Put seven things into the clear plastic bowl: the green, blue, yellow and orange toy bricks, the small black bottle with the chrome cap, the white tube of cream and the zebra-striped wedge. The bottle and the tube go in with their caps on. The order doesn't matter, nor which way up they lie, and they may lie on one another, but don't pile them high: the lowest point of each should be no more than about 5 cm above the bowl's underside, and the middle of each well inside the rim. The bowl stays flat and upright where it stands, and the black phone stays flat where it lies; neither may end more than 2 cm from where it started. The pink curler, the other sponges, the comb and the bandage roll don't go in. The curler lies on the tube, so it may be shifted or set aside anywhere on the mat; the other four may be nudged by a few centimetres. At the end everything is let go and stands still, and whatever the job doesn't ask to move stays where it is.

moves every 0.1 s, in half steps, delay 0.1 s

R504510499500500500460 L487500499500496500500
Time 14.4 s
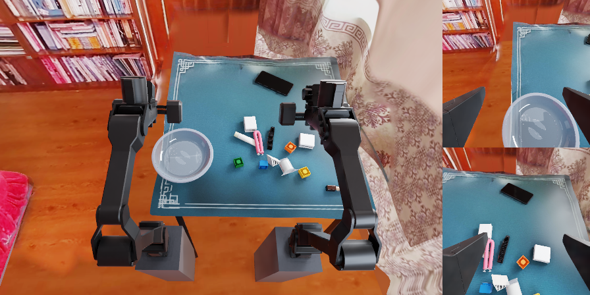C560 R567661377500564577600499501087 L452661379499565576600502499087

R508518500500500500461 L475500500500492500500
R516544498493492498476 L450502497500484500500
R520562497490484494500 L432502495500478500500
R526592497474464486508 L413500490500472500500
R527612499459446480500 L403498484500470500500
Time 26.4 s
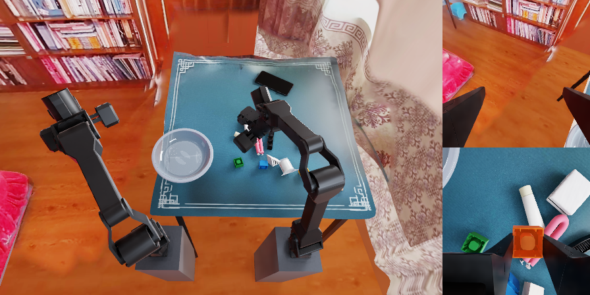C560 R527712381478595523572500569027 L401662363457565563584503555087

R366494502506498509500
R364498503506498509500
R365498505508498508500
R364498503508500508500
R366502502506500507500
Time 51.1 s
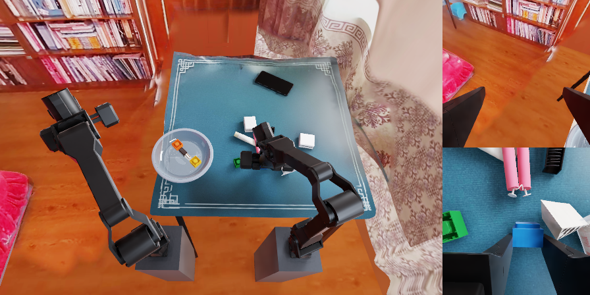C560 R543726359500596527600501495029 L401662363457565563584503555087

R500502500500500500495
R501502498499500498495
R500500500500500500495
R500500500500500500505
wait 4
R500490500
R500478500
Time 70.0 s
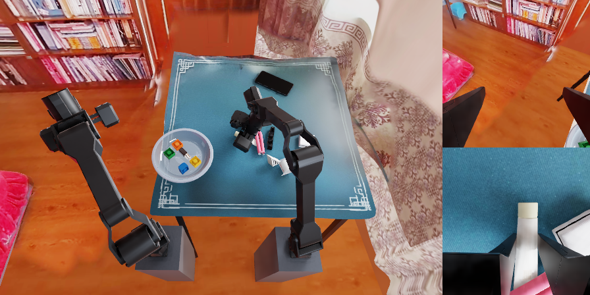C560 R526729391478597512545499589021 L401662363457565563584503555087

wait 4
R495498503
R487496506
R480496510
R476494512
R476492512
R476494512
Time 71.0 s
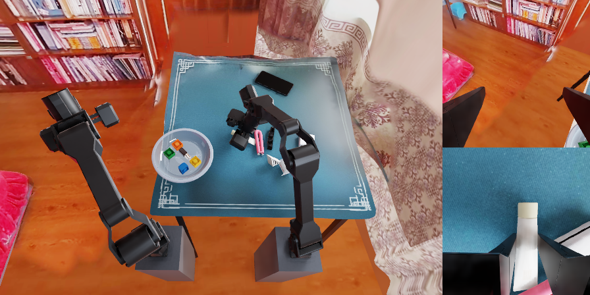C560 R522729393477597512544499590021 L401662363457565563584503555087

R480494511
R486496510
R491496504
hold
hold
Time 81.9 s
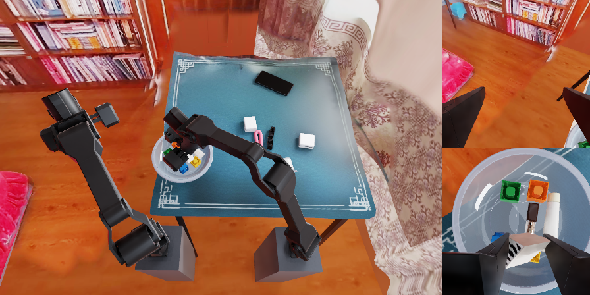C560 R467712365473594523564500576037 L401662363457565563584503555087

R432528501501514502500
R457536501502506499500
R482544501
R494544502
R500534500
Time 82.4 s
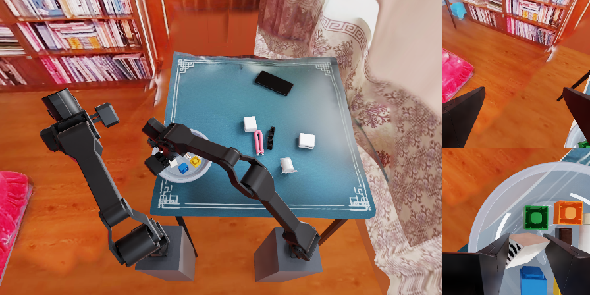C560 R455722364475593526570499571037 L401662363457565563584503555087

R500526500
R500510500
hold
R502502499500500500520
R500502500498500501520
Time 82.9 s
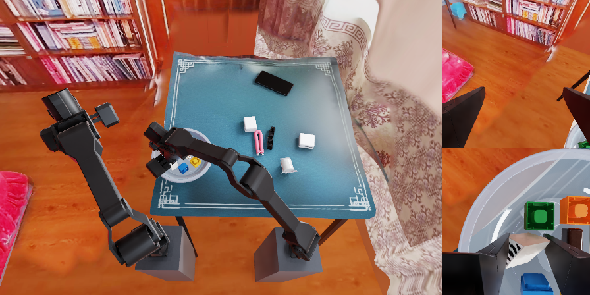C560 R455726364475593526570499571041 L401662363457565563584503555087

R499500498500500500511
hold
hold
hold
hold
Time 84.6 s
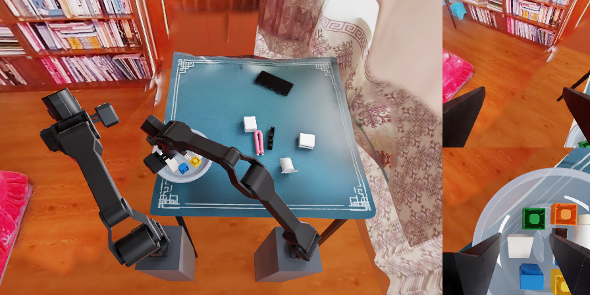C560 R455715364475593526571499571055 L401662363457565563584503555087

R511410493511502510530
R514424490508500508530
R511454489505500505517
R510474491
R507490496
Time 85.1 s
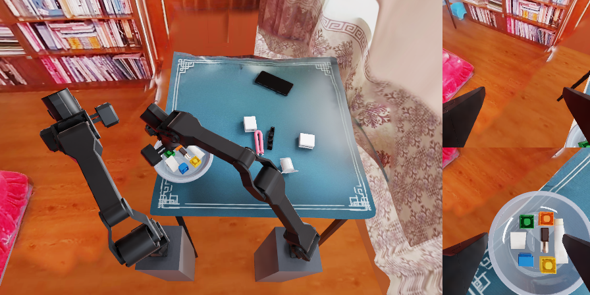C560 R456697363468589532571500570086 L401662363457565563584503555087

R502496499
hold
hold
hold
hold
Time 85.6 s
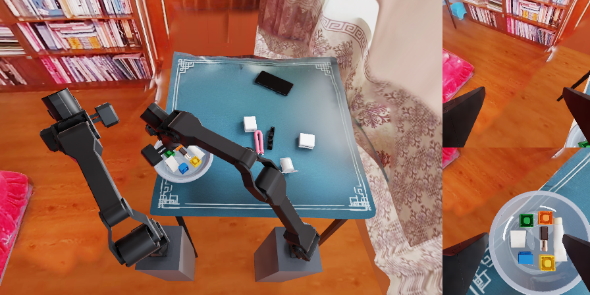C560 R457696363468589532571500570086 L401662363457565563584503555087

hold
hold
hold
hold
hold
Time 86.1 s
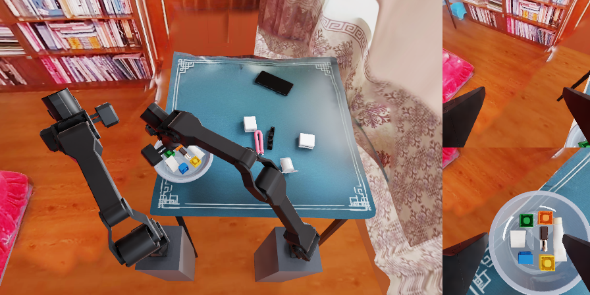C560 R457696363468589532571500570086 L401662363457565563584503555087

hold
hold
hold
hold
hold
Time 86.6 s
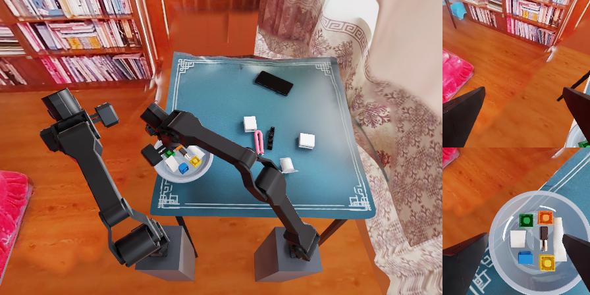C560 R457696363468589532571500570086 L401662363457565563584503555087

done
